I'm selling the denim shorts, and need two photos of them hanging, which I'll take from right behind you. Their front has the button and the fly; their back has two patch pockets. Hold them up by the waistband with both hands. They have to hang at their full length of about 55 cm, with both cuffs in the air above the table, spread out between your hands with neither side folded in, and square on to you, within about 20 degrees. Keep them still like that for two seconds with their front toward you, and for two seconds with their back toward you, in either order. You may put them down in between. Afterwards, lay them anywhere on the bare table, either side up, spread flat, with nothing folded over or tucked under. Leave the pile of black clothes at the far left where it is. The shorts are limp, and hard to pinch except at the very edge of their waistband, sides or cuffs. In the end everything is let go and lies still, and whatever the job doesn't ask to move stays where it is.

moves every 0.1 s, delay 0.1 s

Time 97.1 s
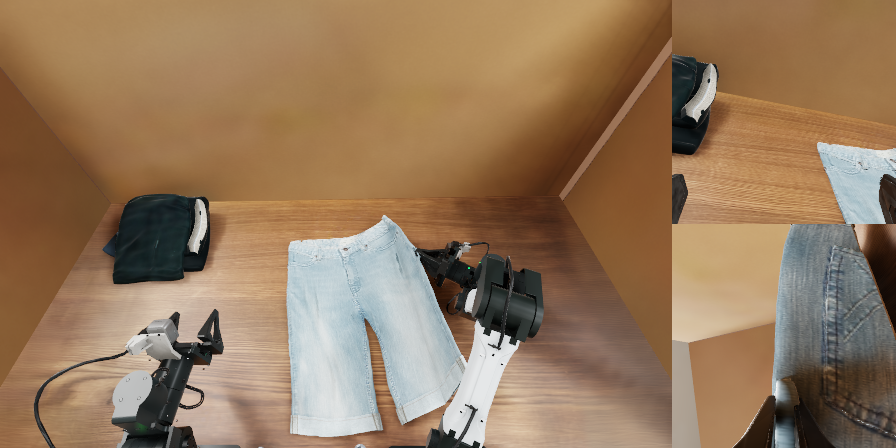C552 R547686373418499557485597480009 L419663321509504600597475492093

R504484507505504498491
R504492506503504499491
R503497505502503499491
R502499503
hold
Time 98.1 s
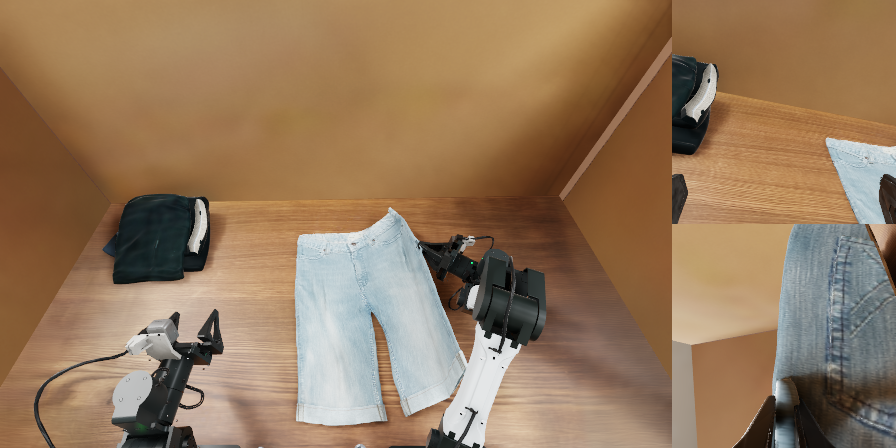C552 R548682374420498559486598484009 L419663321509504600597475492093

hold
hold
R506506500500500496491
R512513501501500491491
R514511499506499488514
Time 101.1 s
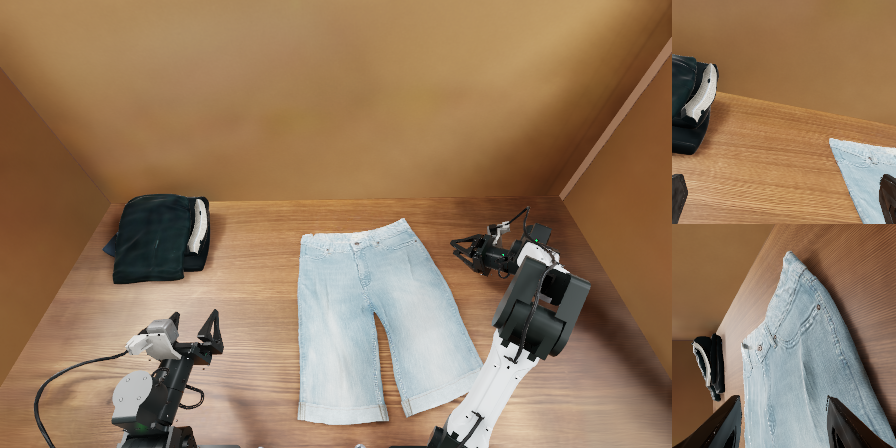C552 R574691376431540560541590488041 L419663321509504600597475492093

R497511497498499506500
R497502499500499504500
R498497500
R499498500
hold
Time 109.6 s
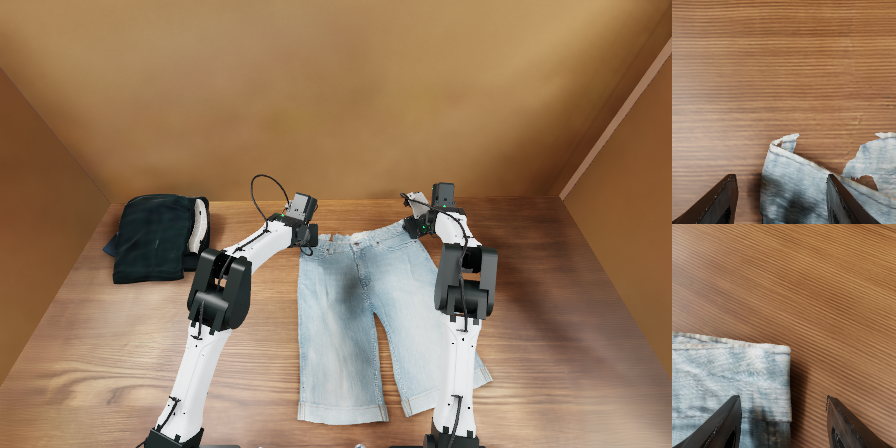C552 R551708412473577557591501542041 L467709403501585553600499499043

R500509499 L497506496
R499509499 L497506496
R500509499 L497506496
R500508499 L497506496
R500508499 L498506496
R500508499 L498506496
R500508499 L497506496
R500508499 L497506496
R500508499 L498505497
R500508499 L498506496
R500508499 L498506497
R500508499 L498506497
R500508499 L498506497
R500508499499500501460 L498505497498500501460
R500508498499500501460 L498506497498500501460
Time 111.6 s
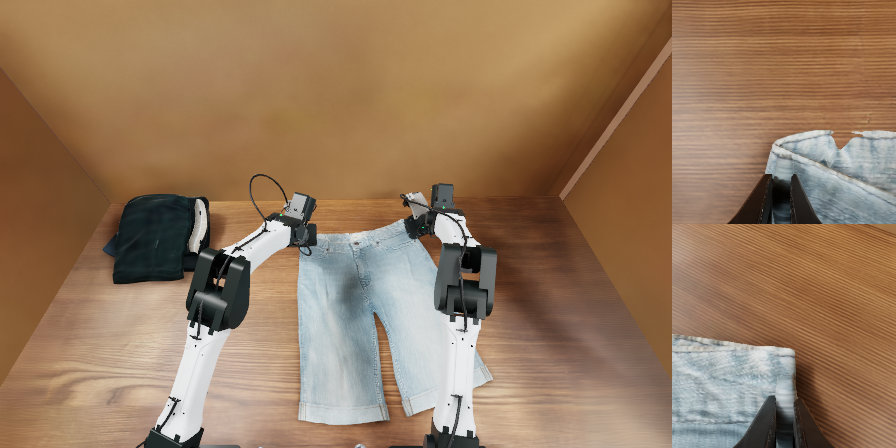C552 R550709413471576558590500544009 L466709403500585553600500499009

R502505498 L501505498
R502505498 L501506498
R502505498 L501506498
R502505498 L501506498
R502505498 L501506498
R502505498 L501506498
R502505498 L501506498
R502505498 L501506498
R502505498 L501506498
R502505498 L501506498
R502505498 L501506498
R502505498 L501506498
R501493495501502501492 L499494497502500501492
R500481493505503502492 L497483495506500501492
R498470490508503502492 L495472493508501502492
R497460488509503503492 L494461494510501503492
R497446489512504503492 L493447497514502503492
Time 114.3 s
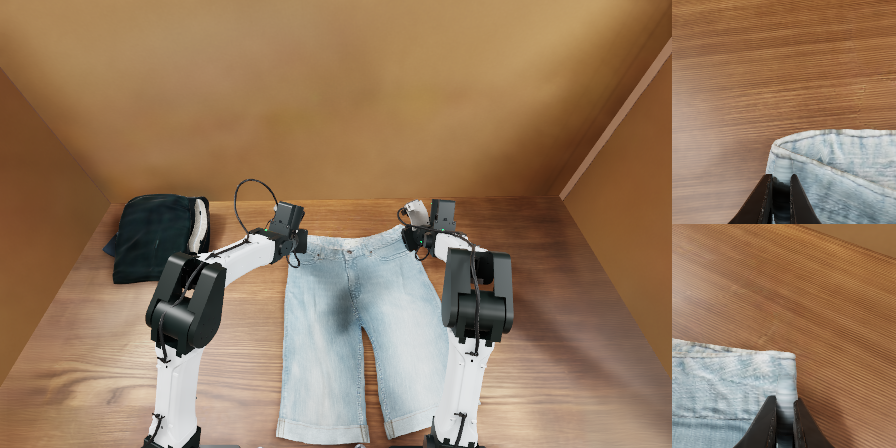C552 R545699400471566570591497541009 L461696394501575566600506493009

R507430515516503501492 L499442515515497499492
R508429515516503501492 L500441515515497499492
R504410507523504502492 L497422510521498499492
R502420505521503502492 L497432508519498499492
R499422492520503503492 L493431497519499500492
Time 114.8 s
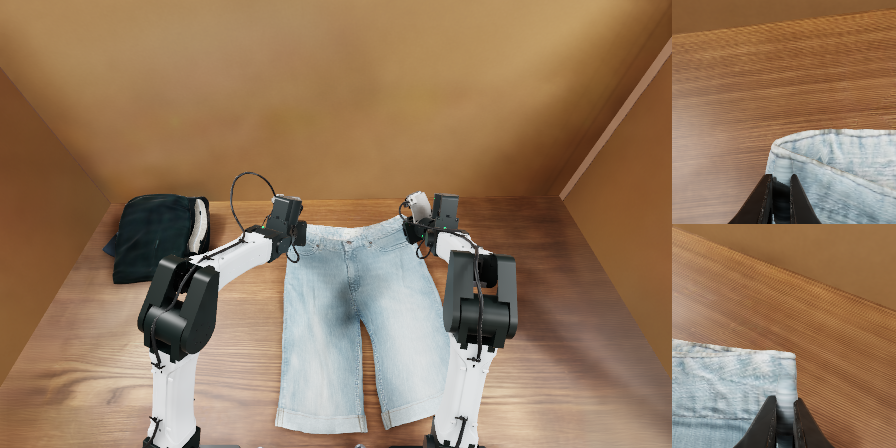C552 R545682403471552580592491539009 L461680397501563578600507493009

R497431483519503503492 L491439490518500501492
R495432476519503504492 L489438485519500502492
R495425475521504504492 L489429485522500503492
R496419475523504504492 L489424484523501503492
R496420474523504504492 L490425483522501503492
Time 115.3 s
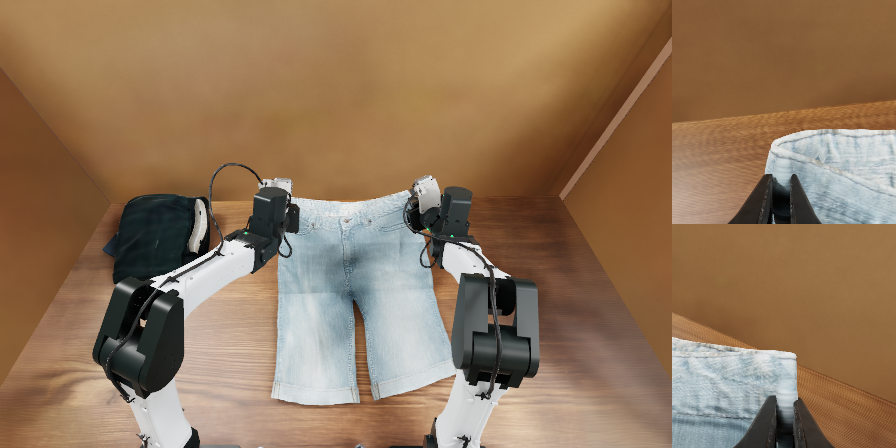C552 R543656396472526593593484532009 L459654393503538593599509493009

R497423474522504503492 L492427483522501503492
R499426474522505503492 L494428483522501503492
R500427474522505502492 L494429482522501503492
R501428474522505503492 L496428481522501502492
R503426474522505503492 L497427481522502502492
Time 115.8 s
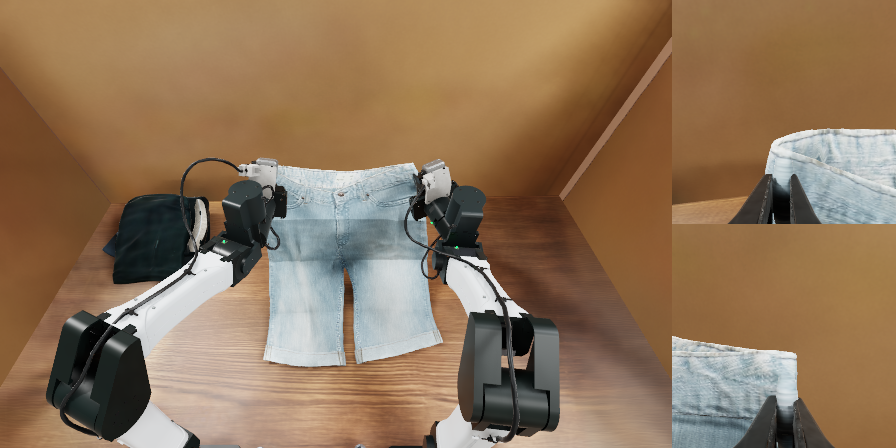C552 R540627387474495596594476524009 L456625387505507600599514494009

R504426473523505503492 L498427480522502502492
R505425472523506503492 L499426480522502501492
R506427472522506503492 L501427480522503501492
R507426472522507503492 L502426481522504501492
R507426473522507503492 L503425482522505501492
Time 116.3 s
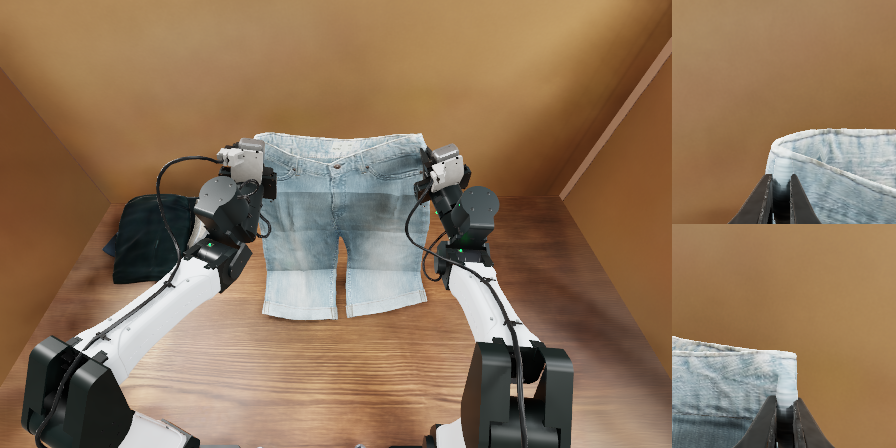C552 R539604379476469592595472516009 L455601381505480598598517499009

R508424473523507503492 L504423480522506500492
R507426474522506503492 L504427479521506500492
R508430474520506503492 L504431479520506499492
R507433474519506503492 L503434480519506499492
R507434473519505502492 L503436480519506499492
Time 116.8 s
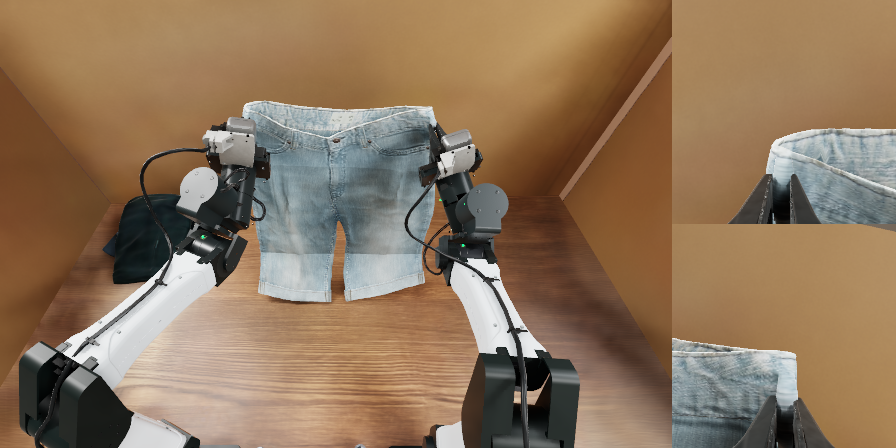C552 R540587375479452585595471507009 L455583377507462592598519500009

R506446476516505502492 L504448483515506499492
R506459480512504502492 L504462487511505499492
R506470484508504502492 L504473491508505499492
R505471485508504502492 L504476491507505498492
R505471485508504502492 L504476491507505498492
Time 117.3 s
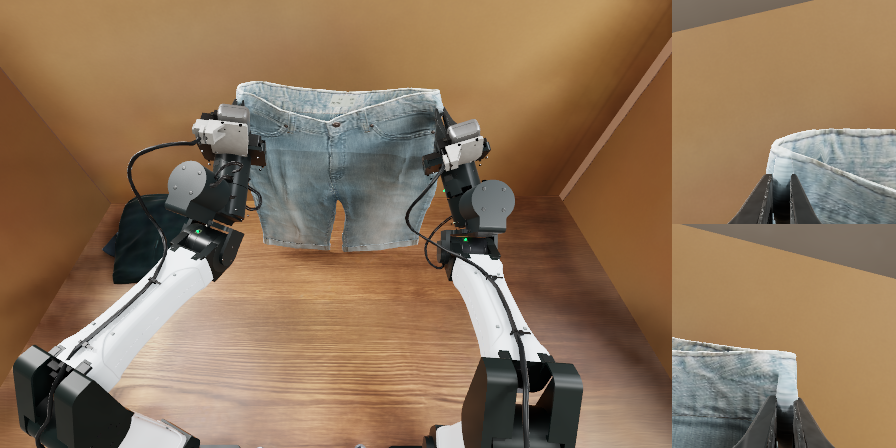C552 R540581372479446581595470504009 L455576375508455589598519501009

R505471485507504502492 L504476492507505498492
R505475486507503501492 L503480493506504498492
R504481489505503501492 L502487496504503498492
R502492496 L502496499
L502502501
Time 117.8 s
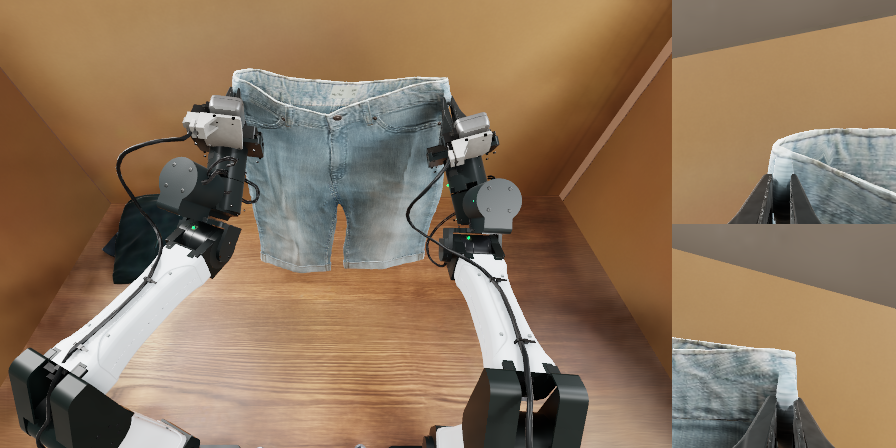C552 R541573368482440578596471500009 L455569372510449585599517498009

R501502502 L501504502
R501502502 L501504502
R500502502 L501504502
R500502502 L500504502
R500502502 L500504502
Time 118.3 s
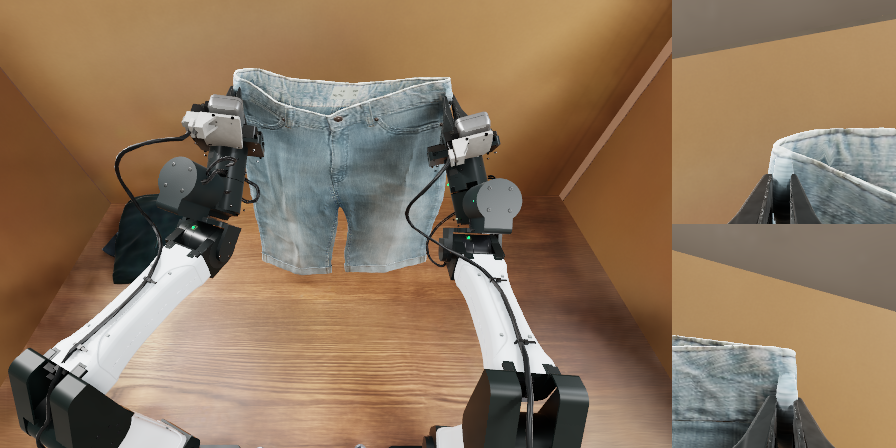C552 R541573368483440578596471498009 L456569372511448585599517497009

R500502502 L500504502
R500502501 L500504502
R500502501 L500504502
R500502501 L500504502
R500502501 L500504502
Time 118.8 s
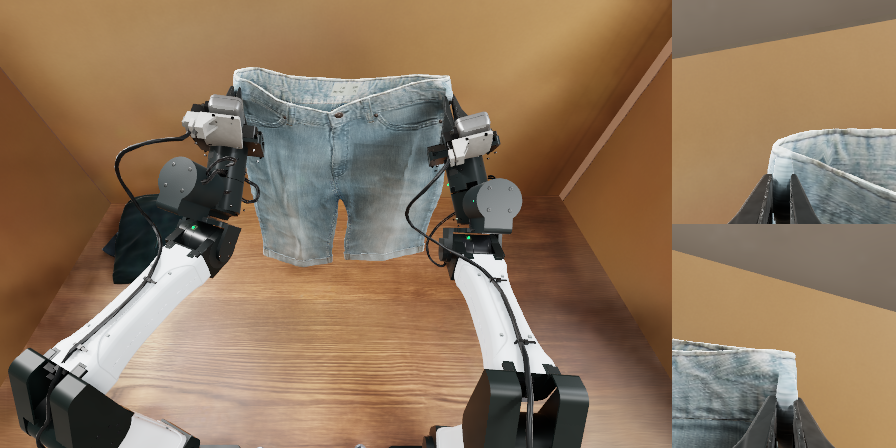C552 R541573368483440578596471498009 L456569372511448585599517497009

R500501501 L500504502
L500504502
L501503502
L501504502
L501503502
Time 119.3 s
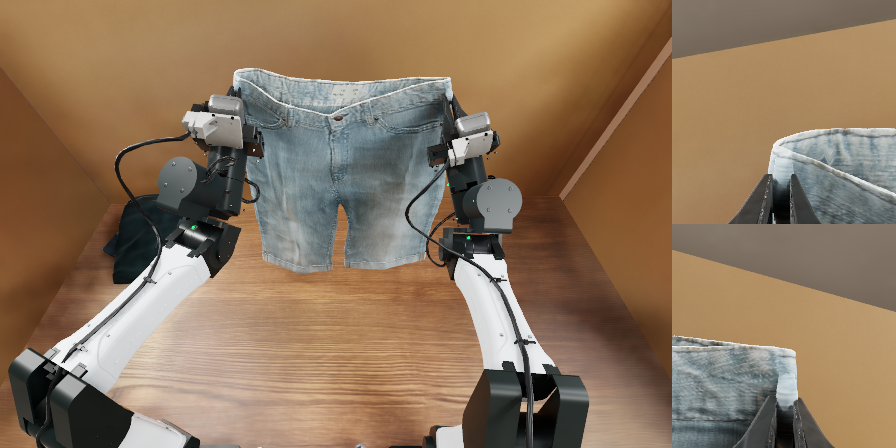C552 R541573368483440578596471498009 L456569372511448585599517497009

L501504502
L501503502
L500503501
L501502501
L500502501
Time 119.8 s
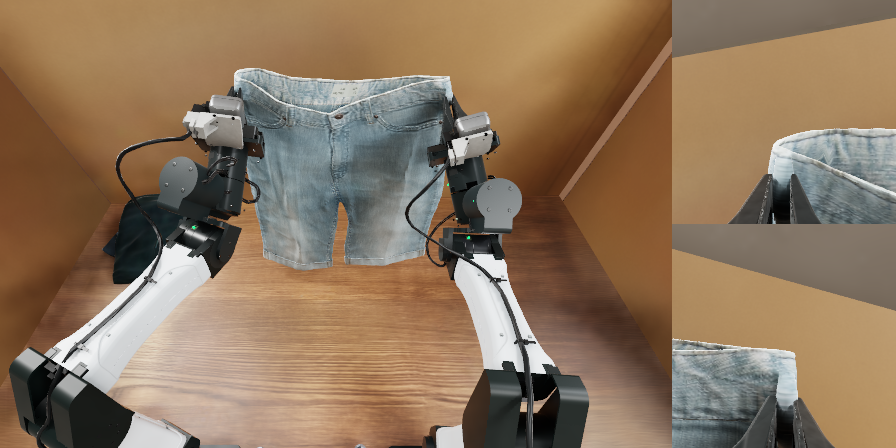C552 R541573369483440578596471499009 L456569372511449585599517497009

hold
hold
hold
hold
hold
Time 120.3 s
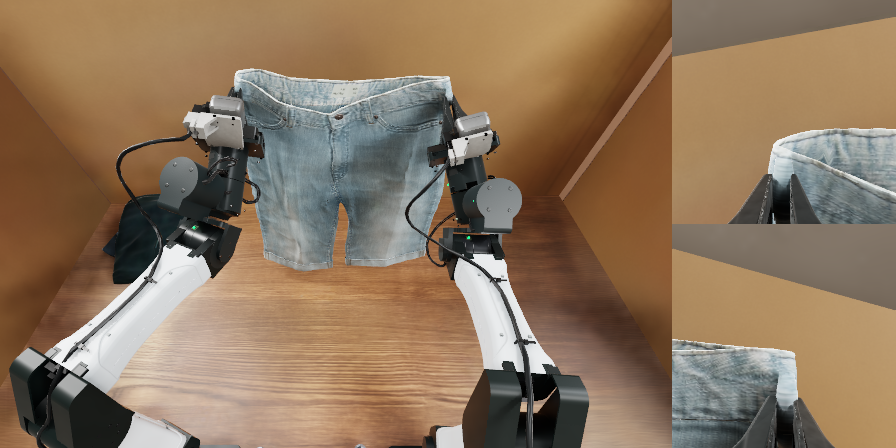C552 R541573369483440578596471499009 L456570372511449585599517497009

hold
hold
hold
hold
hold
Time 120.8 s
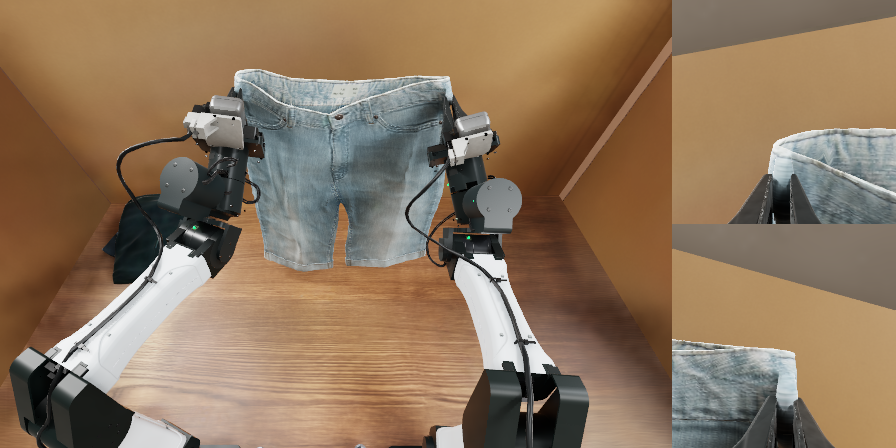C552 R541573369483440578596471499009 L456570372511449585599517497009

hold
hold
hold
hold
hold
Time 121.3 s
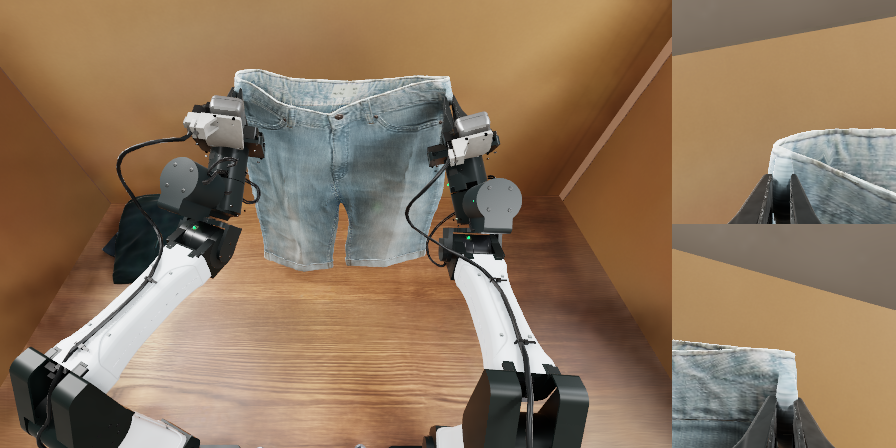C552 R541573369483440578596471499009 L456570372511449585599517497009

hold
hold
R498503512504500500492 L498503512503500501492
R496507523507500500492 L497506523507500501492
R494517532507501500492 L495513532507501501492
R493526534505502501492 L496516533507502503492
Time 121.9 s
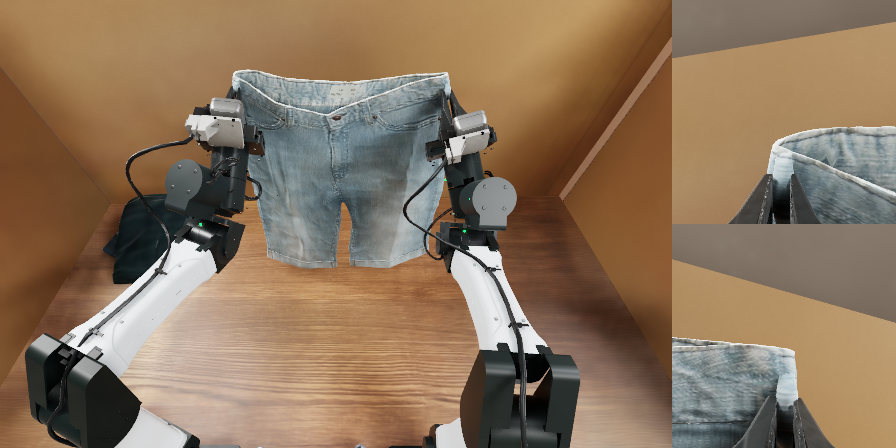C552 R540574374481435573596471498009 L454574379508445583599514499009

R493527518502503501492 L496515518505503503492
R495527502500505501492 L497514504502505503492
R497527483496506501492 L499517486497505503492
R499536475490506501492 L500525478492505503492
R498537469487506500492 L500525472490505503492
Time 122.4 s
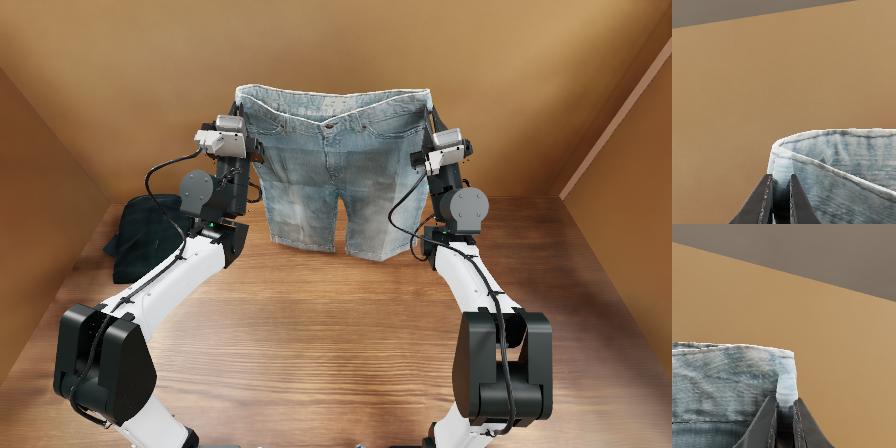C552 R536583374482434573596471497009 L450584381510445583599513497009

R498546475484506500492 L501531477488504504492
R500554481482507500492 L503539482486504505492
R501562485480508500492 L504546486485505505492
R503558496482508500492 L506539493488504505492
R504565500481509500492 L507542497488505506492
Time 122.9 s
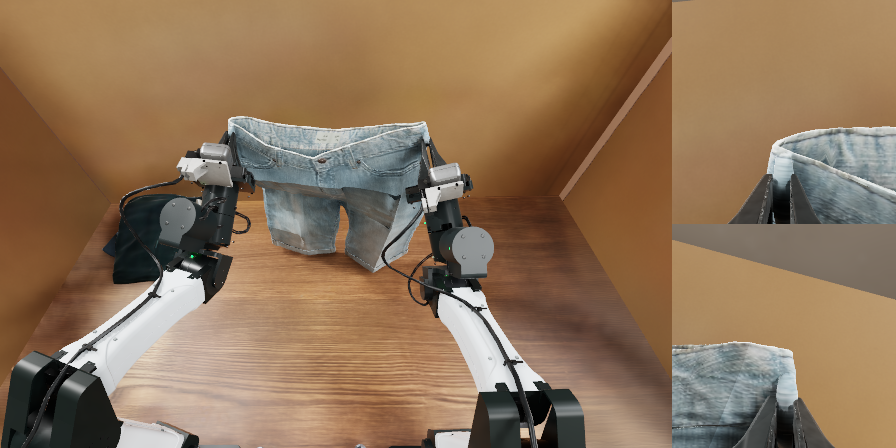C552 R532587358484439578596471498009 L447591371513454588599512491009

R504575502479510501492 L507551500486505506492
R505572508479508501492 L506546502487504507492
R505579510477509502492 L506550503486505508492
R505575516477507503492 L506543505488504509492
R506572520478506503492 L505538507490503509492
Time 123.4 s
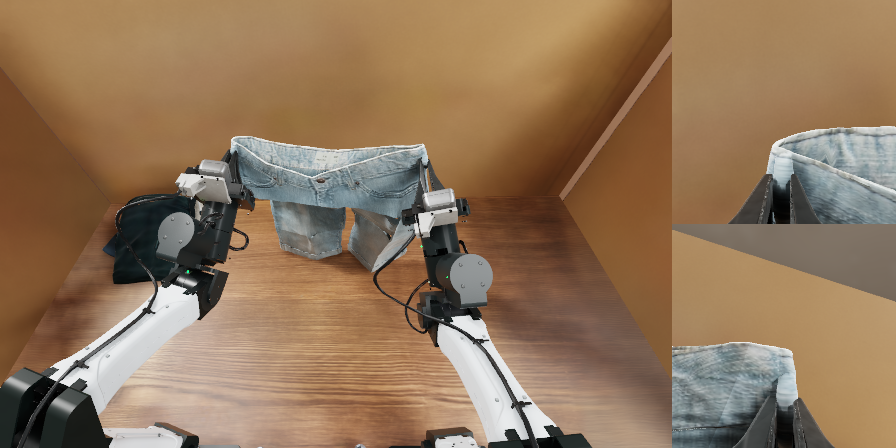C552 R531592349487441580595470493009 L447599368517460590599509485009

R507568524478505503492 L506534508491502509492
R505581518476507504492 L505547508488503510492
R505581518476506504492 L505547508488503510492
R506579522476506504492 L504542508489502510492
R508571525477505505492 L505535508491501511492
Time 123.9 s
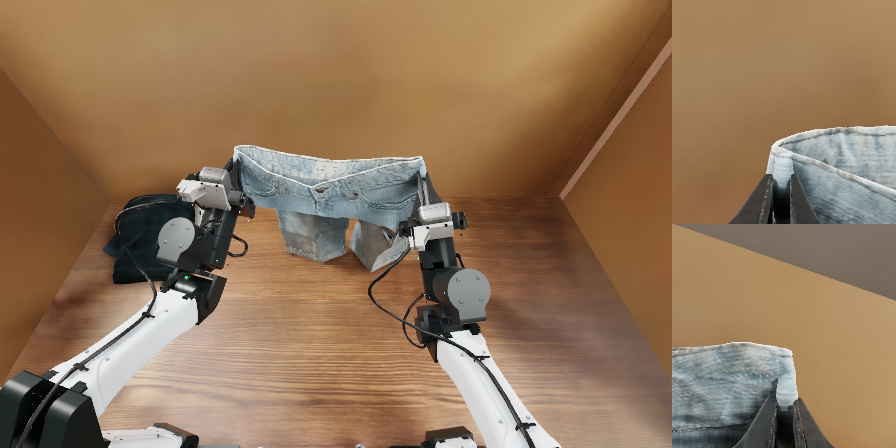C552 R530594347489442581595469491009 L448602368520463591598507482009

R507571525477504505492 L504534508491500511492
R507570525478504505492 L504534508491500511492
R507570525478504505492 L503534508491500511492
R507569525478504505492 L503530508493500510492
R507569525478504505492 L504529507493499510492
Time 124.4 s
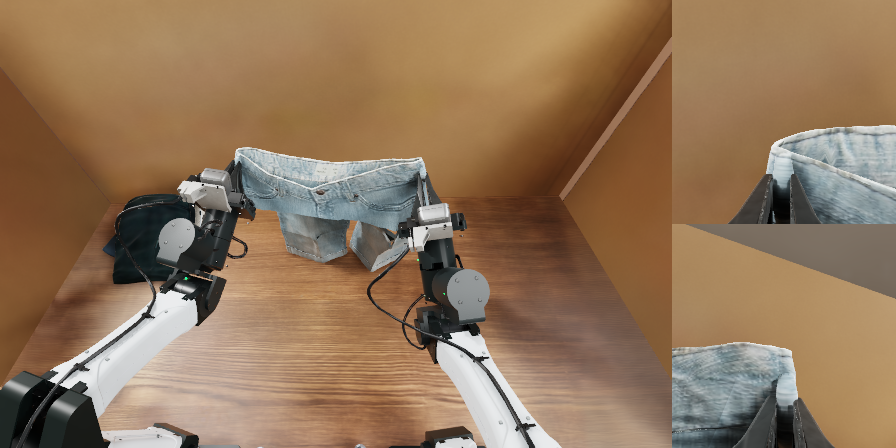C552 R530595347489443581595469490009 L448603368521464591598508481009

R507569525478504505492 L504528507493499510492
R507568525478504505492 L504528507493499510492
R508568525478504505492 L504528507493499510492
R508568525478504505492 L504528507493499510492
R507567524479504505492 L503524507494499510492
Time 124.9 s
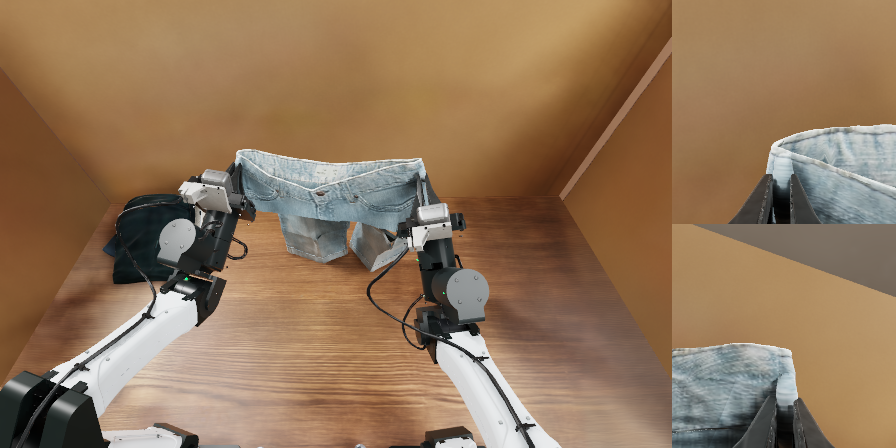C552 R530595347489443582594468490009 L448605369521465591598508481009

R500500500500500500492 L500500500500500500492
hold
R500508506497500501492
R503515508495501502492 L503505502
R504516508495501502492 L503506502498500503492
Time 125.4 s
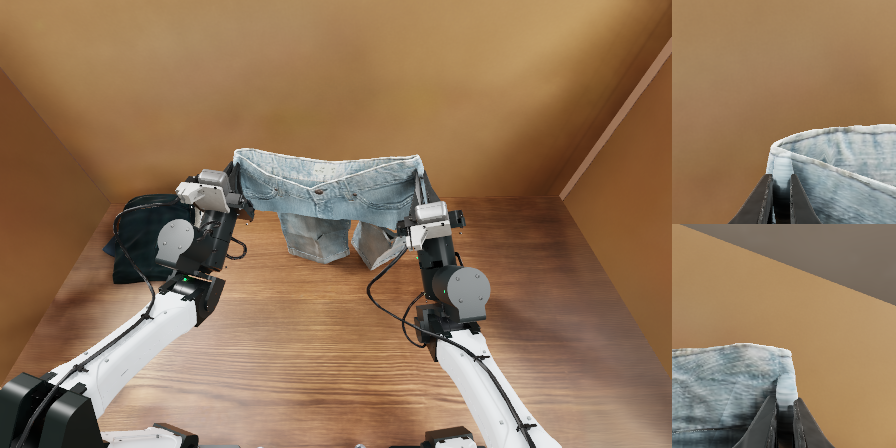C552 R529593347487442580594466491009 L447604368520464591598506481009

R503516508494501502492 L503506502
R502516508494501503492 L503505502
R503516508495501503492 L503504502
R504515507495501502492 L503503501
R504515507495501502492 L502503501
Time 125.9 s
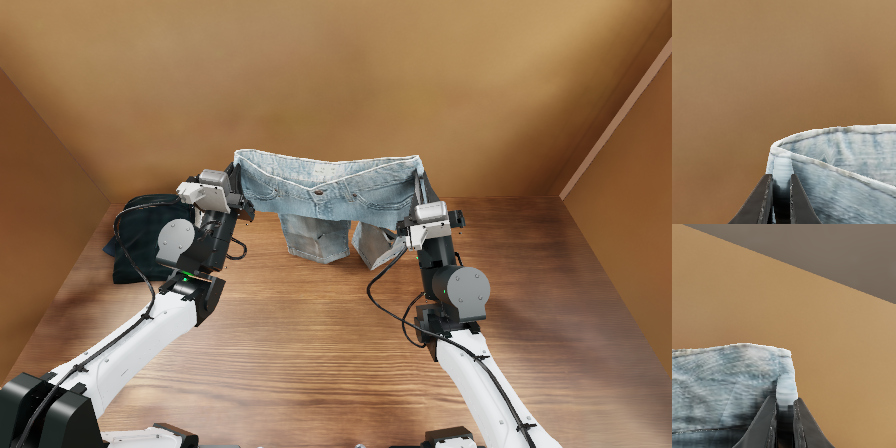C552 R529593347487442581594467491009 L447605368520466592598506481009

R503514506496501502492 L502502501
R502513505496501502492 L502502501
R502513506496501501492 L502501501
R502511505497501501492
R501510504497501501492
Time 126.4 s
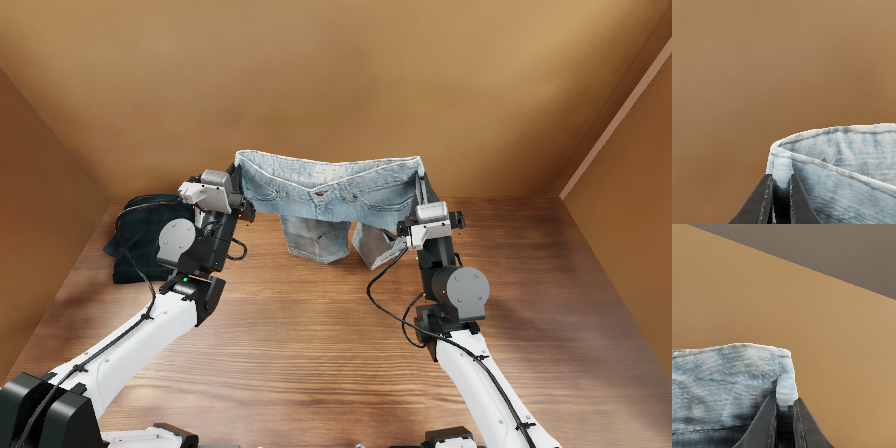C552 R530594347488443581594468491009 L447605368521466592598508481009

R501509504497501501492
R501509504
R501509504
R501507503
R501507503
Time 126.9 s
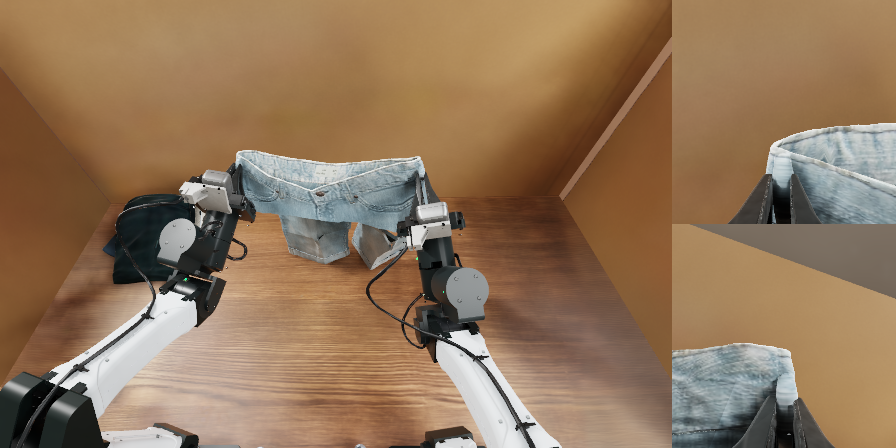C552 R530594347489443581594468490009 L448605369521466592598508481009

R501507503
R500506503
R500506502
R501506502
R501506503
R500505502
R500505502
R500505502
R500505502
R500505502
R500505502
R500505502
R499504502
R499504502
R500504501
R500504501
R501506505498500500492 L500491497503499500492
R502508509497500501492 L501484495505499502492
R502505513496499502492 L502473494507498504492
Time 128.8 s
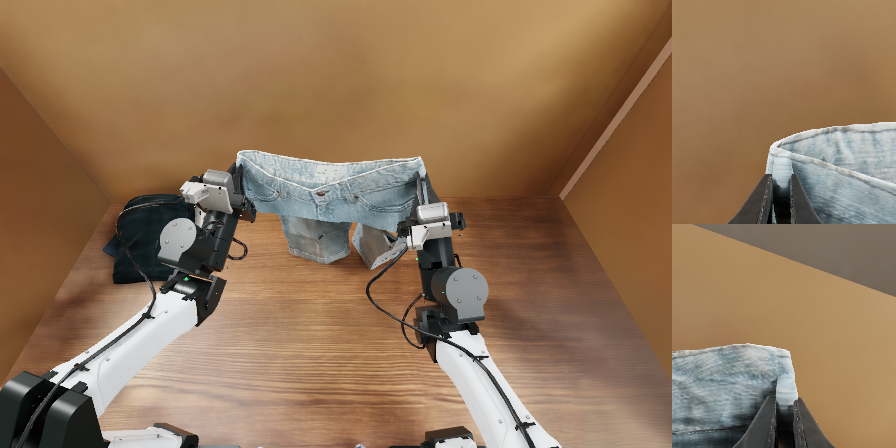C552 R531595347491443582595469490009 L448605369521466592598510481009

R502503517496499503492 L503465493509497505492
R502497524497498502492 L503455494512496504492
R502493528498497501492 L501451496513495504492
R499484531501495500492 L501448500513495502492
R497476530503493499492 L500445502513495500492
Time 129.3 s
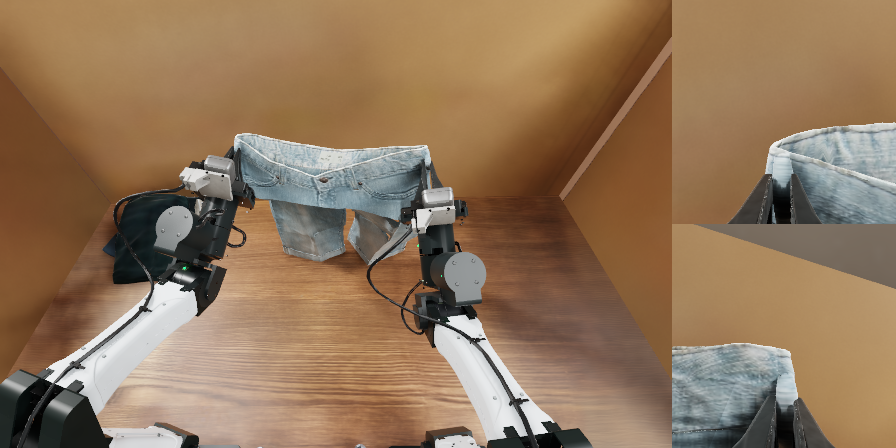C552 R534592356496443582596475488009 L449594370520460589597519486009

R495471531505492497492 L500446505513495498492
R493469531507491495492 L499446506514496497492
R492468531509490494492 L498449509515496496492
R492466530511491494492 L498451511515497495492
R492468530513491493492 L499455513516498494492
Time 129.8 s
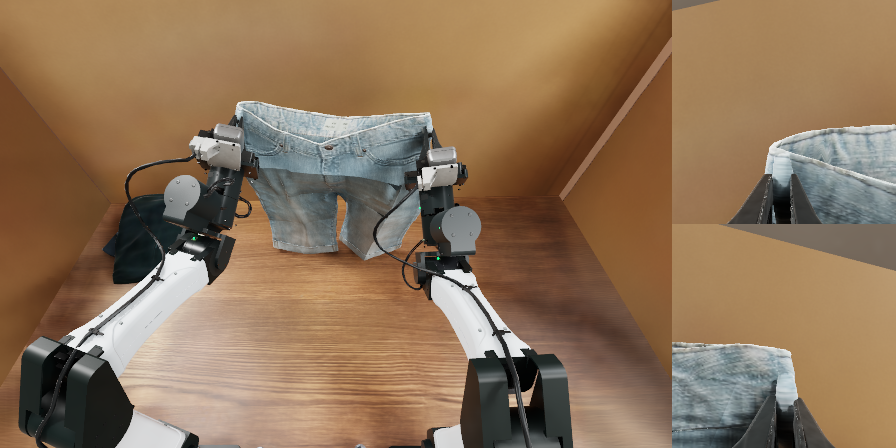C552 R537590375495443582597479491009 L452585381517454587597524494009

R493467528515492492492 L499457514517499493492
R491469513513493491492 L497461503515501493492
R489472512513493491492 L496465505514501493492
R489474517515494490492 L496466509515501493492
R490475513513495490492 L496468505514502493492
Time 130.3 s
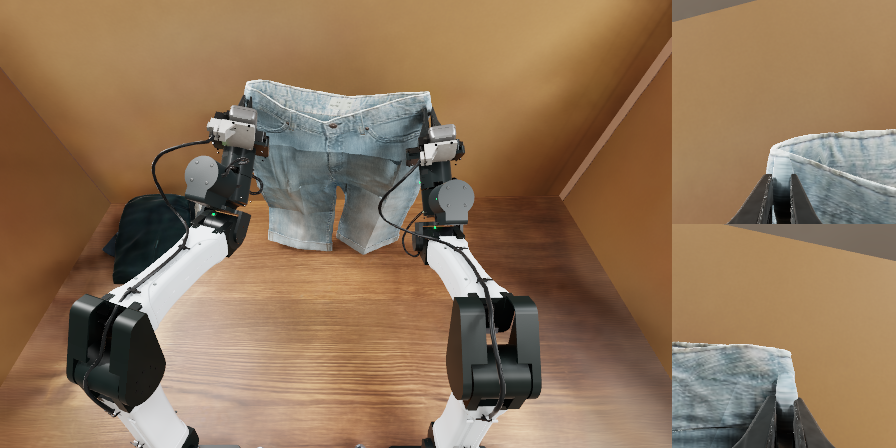C552 R540588389494435576598482493009 L455582393514445583597525500009

R491481514513496489492 L497473508514503494492
R490482515513496489492 L497472509514503494492
R489485515512497489492 L497476508513504494492
R490487512510497488492 L497478505512504494492
R489489510510498488492 L496479504512504494492
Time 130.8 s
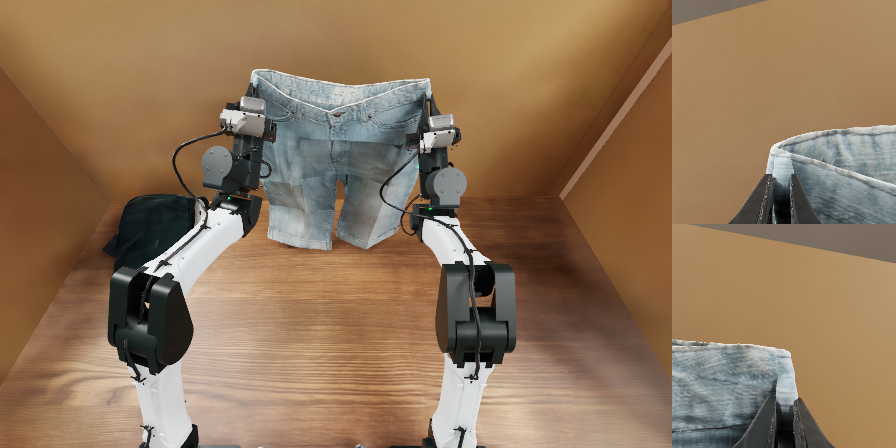C552 R541588399494429570598484492009 L456582402513439578597524502009

R489490509509498488492 L496481504511504495492
R489491507508499488492 L496483502509504495492
R489491502507499488492 L495482497508504495492
R489491502507499487492 L494483496508503495492
R489492502506499487492 L494484497508503495492
